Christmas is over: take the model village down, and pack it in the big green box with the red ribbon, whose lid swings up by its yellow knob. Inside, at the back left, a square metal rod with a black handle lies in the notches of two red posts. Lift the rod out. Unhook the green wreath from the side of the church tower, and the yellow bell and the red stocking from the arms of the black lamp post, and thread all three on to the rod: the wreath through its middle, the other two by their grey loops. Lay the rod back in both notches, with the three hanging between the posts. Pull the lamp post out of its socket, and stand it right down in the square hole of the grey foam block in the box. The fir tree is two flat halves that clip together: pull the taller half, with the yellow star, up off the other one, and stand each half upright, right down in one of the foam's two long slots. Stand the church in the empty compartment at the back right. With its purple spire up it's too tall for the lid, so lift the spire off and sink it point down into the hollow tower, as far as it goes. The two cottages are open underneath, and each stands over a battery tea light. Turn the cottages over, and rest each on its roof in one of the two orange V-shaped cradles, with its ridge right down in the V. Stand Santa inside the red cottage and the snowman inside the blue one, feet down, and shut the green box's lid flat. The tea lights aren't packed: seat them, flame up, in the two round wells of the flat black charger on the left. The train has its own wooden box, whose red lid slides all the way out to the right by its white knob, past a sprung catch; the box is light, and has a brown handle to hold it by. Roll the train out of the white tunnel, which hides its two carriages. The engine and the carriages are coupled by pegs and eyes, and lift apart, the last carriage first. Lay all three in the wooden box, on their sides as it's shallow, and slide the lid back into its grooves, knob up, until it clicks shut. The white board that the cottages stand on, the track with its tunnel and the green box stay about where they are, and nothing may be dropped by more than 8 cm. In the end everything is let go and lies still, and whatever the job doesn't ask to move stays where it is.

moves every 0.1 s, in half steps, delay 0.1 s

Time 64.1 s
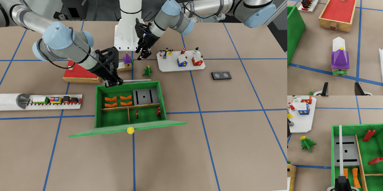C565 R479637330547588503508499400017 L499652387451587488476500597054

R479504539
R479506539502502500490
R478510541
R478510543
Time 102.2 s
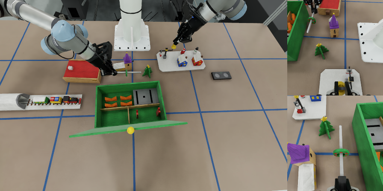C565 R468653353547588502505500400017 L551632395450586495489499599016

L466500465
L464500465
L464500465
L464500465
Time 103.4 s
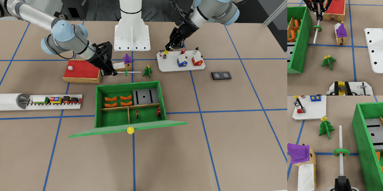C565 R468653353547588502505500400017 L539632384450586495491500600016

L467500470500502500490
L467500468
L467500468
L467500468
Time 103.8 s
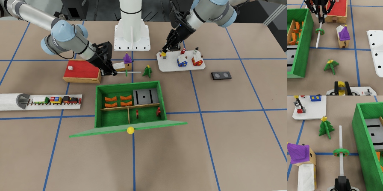C565 R468653353547588502505500400017 L535632380450586496491500600016

L466500465
L466500465
L464500465
L464500465
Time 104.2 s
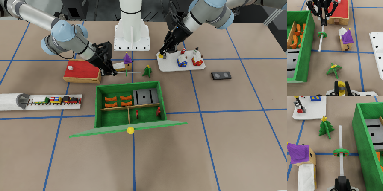C565 R468653353547588502505500400017 L531632376450586496492500600016

L469500468500502500490
L469500468
L467500468
L466500465
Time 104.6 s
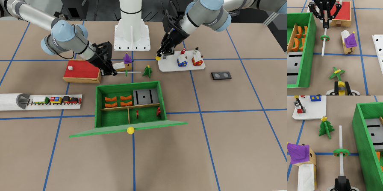C565 R468653353547588502505500400017 L527632373450586496492500600016

L466498465
L464498465
L464498465
L464500465500502500490
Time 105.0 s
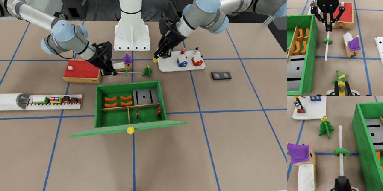C565 R468653353547588502505500400017 L522632369450586497493500600016

L469500468
L469504468
L469506468
L467508468
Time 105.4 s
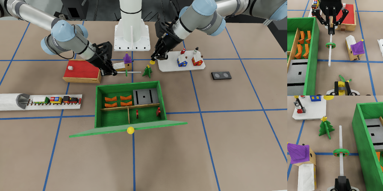C565 R468653353547588502505500400017 L518632365450586497493499600016

L465510467
L466512465
L466512465
L466514465500502500490
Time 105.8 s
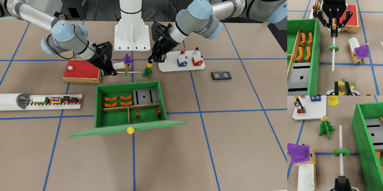C565 R468653353547588502505500400017 L514634361450587497493499600016

L471510470
L476518475
L483526481
L486534485
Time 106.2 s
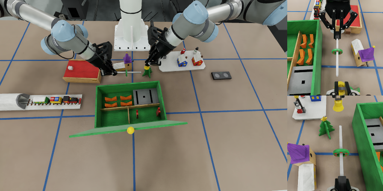C565 R468653353547588502505500400017 L511636358450587498494499600016

L488540488
L490540490
L489540492
L491536492
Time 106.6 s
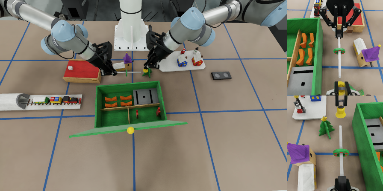C565 R468653353547588502505500400017 L510640357450587498494499600016

L491534494
L493530495
L494528497
L498524500
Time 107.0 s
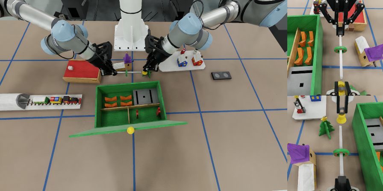C565 R468653353547588502505500400017 L509644356450587498494499600016

L500522500
L500520502
L502518502
L502518502
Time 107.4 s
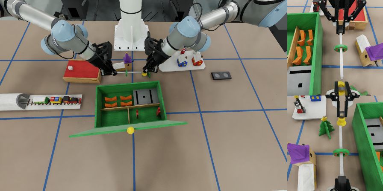C565 R468653353547588502505500400017 L509647356450587498494499600016

L504516503
L504514503
L502514500
L502512500
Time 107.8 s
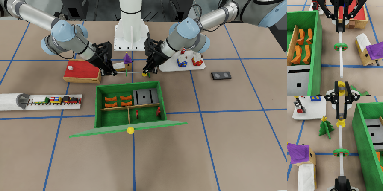C565 R468653353547588502505500400017 L509649356450587498494499600016

L502512500
L502510500
L502510502
L502510502
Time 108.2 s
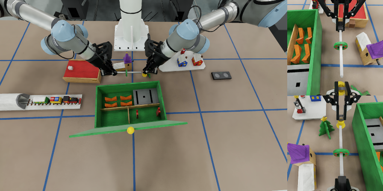C565 R468653353547588502505500400017 L509650357450587498494499600016

L502510502
L502510502
L502510500
L502510500
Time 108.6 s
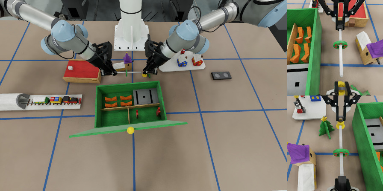C565 R468653353547588502505500400017 L509651357450587498494499600016

L502510500
L502508500
L502506500
L502504500
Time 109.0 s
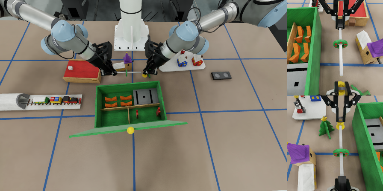C565 R468653353547588502505500400017 L510652357450587498494499600016

hold
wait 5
L494500501499502504490
L490500500501502508490
L486500501500502510490
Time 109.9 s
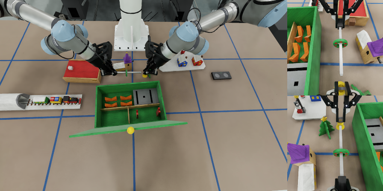C565 R468653353547588502505500400017 L510652357449586498495500600016

L482500501500500510490
L482498501500500510490
L482498501501500508490
L484498499501500506490
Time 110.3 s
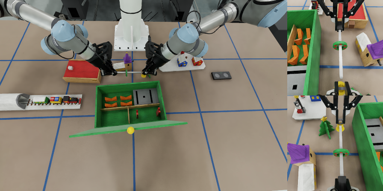C565 R468653353547588502505500400017 L508652357446584498495499600016

L484498499
L486498499499500504490
L488498500
L488498500
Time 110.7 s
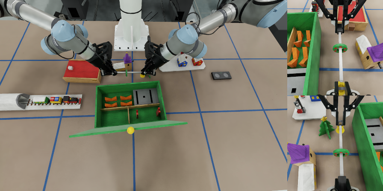C565 R468653353547588502505500400017 L506652357444583498495499600016

L490498500
L490498500
L490498500
L490498498
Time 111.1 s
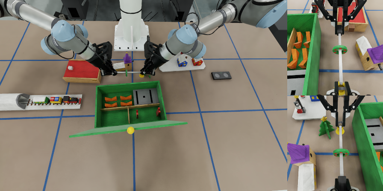C565 R468653353547588502505500400017 L505652357444583498495499600016

L490498498
L490498498
L492500499
L492500501
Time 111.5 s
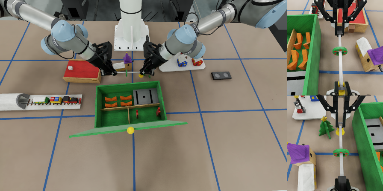C565 R468653353547588502505500400017 L504652357444583498495499600016

L490500500
L490500500
L492498499
L494498499
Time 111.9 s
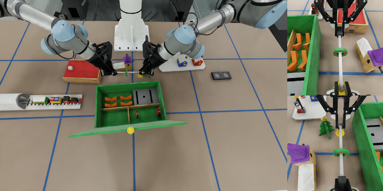C565 R468653353547588502505500400017 L503652357444583498495499600016

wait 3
L488500500
L478500498
L472500499
L468500498
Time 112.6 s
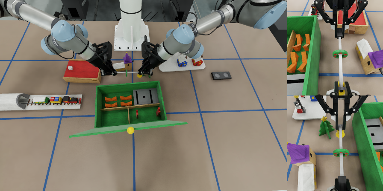C565 R468653353547588502505500400017 L501652357444583498495499600016

L468500498
L470500499
L472500499
L474500499
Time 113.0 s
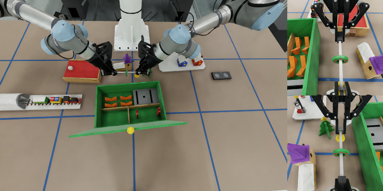C565 R468653353547588502505500400017 L498652356444583498495499600016

L476500500
L478500500
L482500499
L484500499
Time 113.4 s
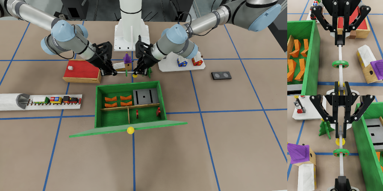C565 R468653353547588502505500400017 L495652356444583498495499600016

L486500499
L488500500
L488500500
L488500500
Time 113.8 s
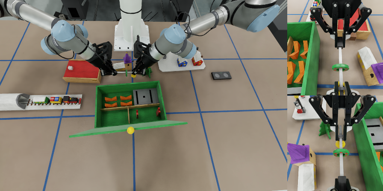C565 R468653353547588502505500400017 L493652356444583498495499600016

L490500500
L490500500
L492500501
L492500501
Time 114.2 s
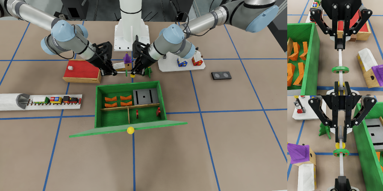C565 R468653353547588502505500400017 L492652356444583498495499600016

L492500501
L492500499
L492502499
L492502499
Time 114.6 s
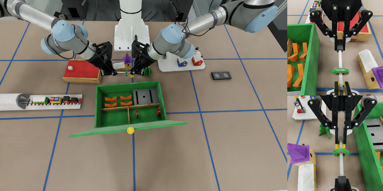C565 R468653353547588502505500400017 L491652356444583498495499600016

L492500501
L492500501
L492500501
L494500499
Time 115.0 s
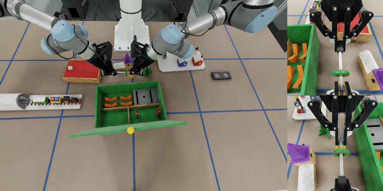C565 R468653353547588502505500400017 L490652356444583498495499600016

hold
hold
hold
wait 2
L500500500502500502516
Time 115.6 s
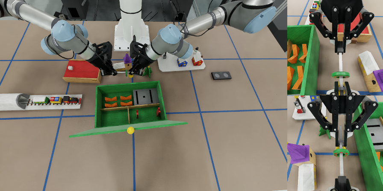C565 R468653353547588502505500400017 L489652356444583498495499600016

L500500500502500502516
L500500500500500502516
L500498500500500500516
L502498498500500500515
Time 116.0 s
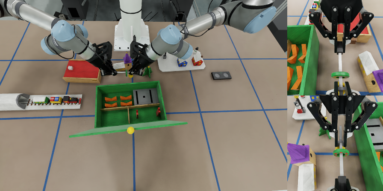C565 R468653353547588502505500400017 L489652356443582498495499600031

hold
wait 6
L516476501
L532452502
L558422519
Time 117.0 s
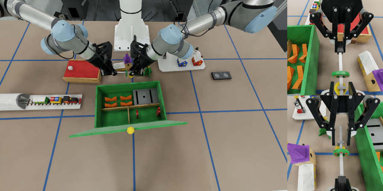C565 R468653353547588502505500400017 L490651356443582498495499600032

L579400533
L576414540500498498500
L567436543
L554460540
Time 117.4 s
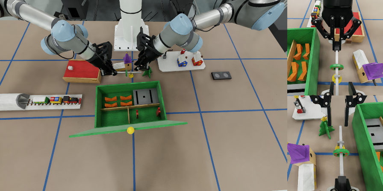C565 R468653353547588502505500400017 L499640360444582498495499600032

L544478539
L540488536
L536492537500498498500
L534494537
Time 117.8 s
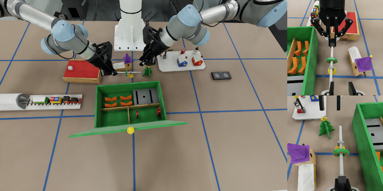C565 R468653353547588502505500400017 L505637364444583498494499600032

L532496536
L530498536
L532498536
L532500536500500498500
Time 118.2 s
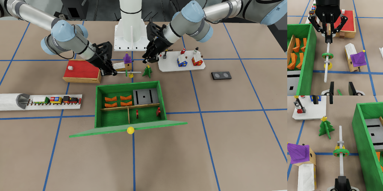C565 R468653353547588502505500400017 L509637368445583497493499600032

L532500536
L532500536
L534500537500498498500
L534500537
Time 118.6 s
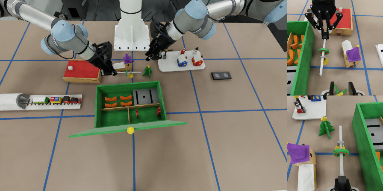C565 R468653353547588502505500400017 L513637372445584497493499600032

L532500536
L532500536
L530500536498498498500
L532500536
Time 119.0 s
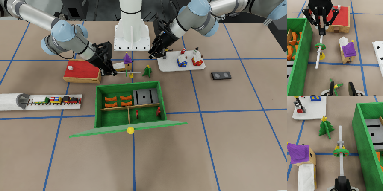C565 R468653353547588502505500400017 L517637376446584497492499600032

L532500536
L534502537
L534502537
L532500536
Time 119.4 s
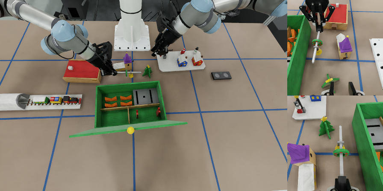C565 R468653353547588502505500400017 L521637380447585496492500600032

L530500534500498498500
L530500534
L532500536
L532500536
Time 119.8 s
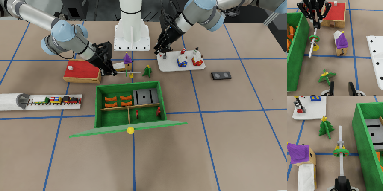C565 R468653353547588502505500400017 L525637384447585496491500600032

L532500536
L532500536
L534500537500498498500
L534500537
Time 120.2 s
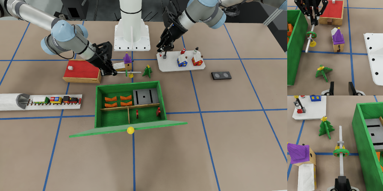C565 R468653353547588502505500400017 L529637389448585496491500600032

L532500536
L532502534
L530506534
L530508534
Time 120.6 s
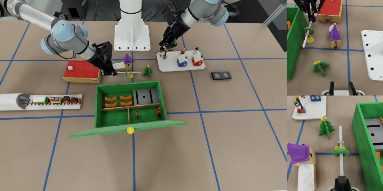C565 R468653353547588502505500400017 L533637393449586495490500600032

L530510534
L530512534500498498500
L528512534
L527512531
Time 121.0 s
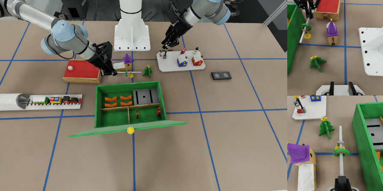C565 R468653353547588502505500400017 L537638397449586495490500599032

L525510529
L522508524
L517506519
L513508517
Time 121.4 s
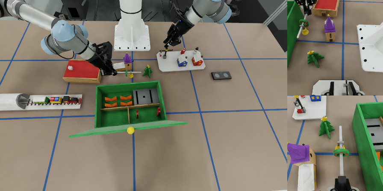C565 R468653353547588502505500400017 L540639400450586495489500599032

L512510514
L510512514
L510514512
L510516512
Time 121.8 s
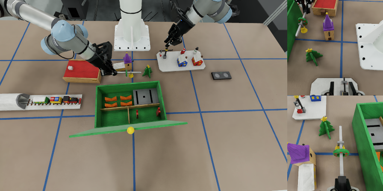C565 R468653353547588502505500400017 L542640401449586495489500599032

L510516512
L508514510
L508512510
L507512507
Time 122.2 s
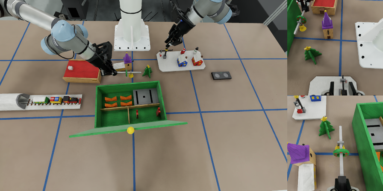C565 R468653353547588502505500400017 L543642402449586495489500599032

L507510507
L505510507
L505510507
L505510507
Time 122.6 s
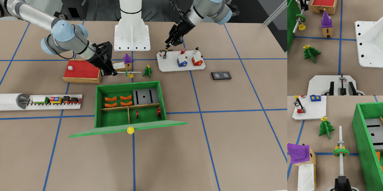C565 R468653353547588502505500400017 L544643403449586495489500599032

L505508507
L505508507
L505508505
L505508505
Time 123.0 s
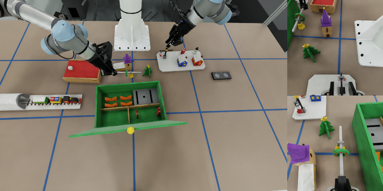C565 R468653353547588502505500400017 L544643404449586495489500599032

L505508505500498498500
L505510507
L505510507
L503508505
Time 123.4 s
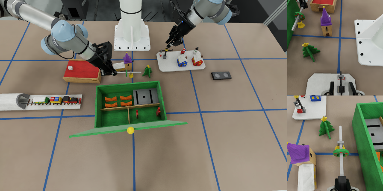C565 R468653353547588502505500400017 L545644404450586495489500599032

L501506504
L502504502
L502504502
L502504502
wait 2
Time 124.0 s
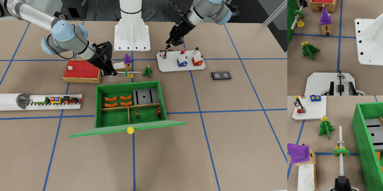C565 R468653353547588502505500400017 L545645405450587494488500599032

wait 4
L492508499
L486518497
L480526498
L478528498
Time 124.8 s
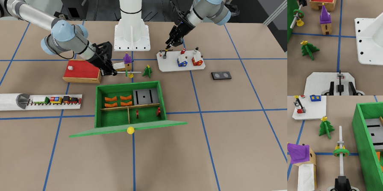C565 R468653353547588502505500400017 L544646405450587495488500599032

L480526498
L480524498
L482524499
L482522497
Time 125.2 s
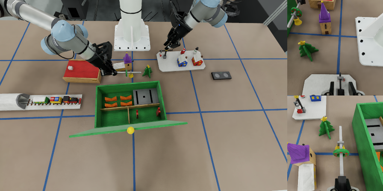C565 R468653353547588502505500400017 L542650405450587495488500599032

L484522497
L484520497
L486518499
L488516500
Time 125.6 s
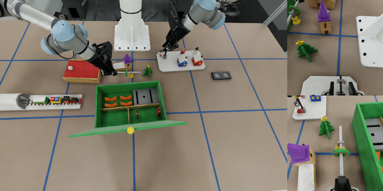C565 R468653353547588502505500400017 L541652404450587495488500599032

L488514500
L490512498
L490512498
L490510498
